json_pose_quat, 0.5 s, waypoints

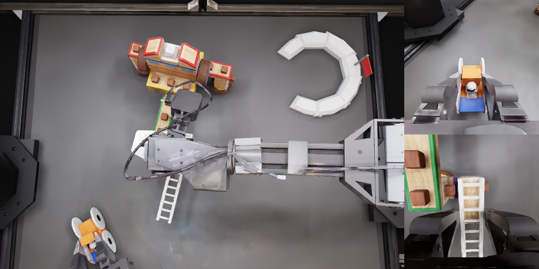R 55 45 72, 14 -8 -99, -25 -97 4, 31. L -127 231 62, 69 38 -61, 48 -88 0, 30. Camera 3 0 712, 14 0 -99, 0 -100 0
{"right": {"position": [0.055, 0.045, 0.072], "rotation": [0.029, 0.989, -0.126, 0.072], "gripper": 0.031}, "left": {"position": [-0.127, 0.231, 0.062], "rotation": [0.110, -0.871, -0.219, -0.426], "gripper": 0.030}}

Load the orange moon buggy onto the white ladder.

{"right": {"position": [0.055, 0.044, 0.072], "rotation": [0.029, 0.989, -0.126, 0.073], "gripper": 0.000}, "left": {"position": [-0.128, 0.217, 0.099], "rotation": [0.093, -0.882, -0.186, -0.423], "gripper": 0.000}}
